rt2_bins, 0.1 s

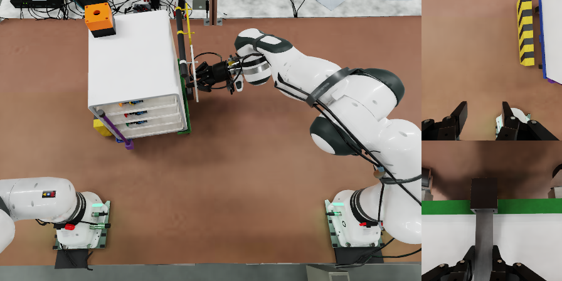R 490 110 162, -9 93 -36, -99 -11 -2, 25. L 298 654 476, -1 0 -100, 3 -100 0, 50. Camera -98 20 1039, 36 0 -93, -1 -100 -1

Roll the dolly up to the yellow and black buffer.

0 128 130 128 128 128 129 254 128 128 128 128 128 128 112
